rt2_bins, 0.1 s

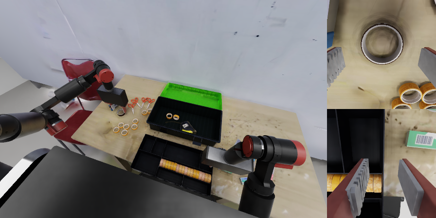R 318 -131 83, 14 0 -99, 0 -100 0, 29. L 493 428 45, 0 0 -100, 0 -100 0, 70. Base. Head 18 52. Camera 106 18 660, 59 20 -78, 30 -95 -1

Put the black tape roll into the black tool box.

0 128 128 128 128 128 128 151 129 128 128 128 127 129 39 128 128 128 128 128
